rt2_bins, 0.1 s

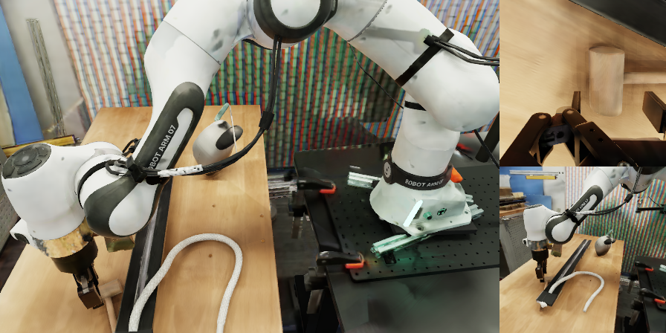R 680 170 40, -1 1 -100, -42 91 1, 61. Camera 383 576 707, -3 -76 -65, -100 4 0

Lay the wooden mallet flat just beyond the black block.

0 128 128 124 128 128 128 72
